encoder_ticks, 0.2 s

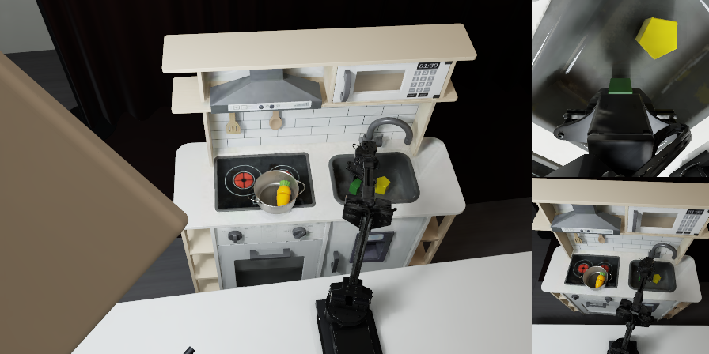R joints -17 18 0 0 71 37, 348 -104 50, -1 2 -100, -80 -59 -1, 25. Camera -505 271 1289, 59 -7 -80, -12 -99 0
1860,2254,2053,2050,2860,2465,25

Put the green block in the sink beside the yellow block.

1855,2272,2065,2049,2836,2438,0
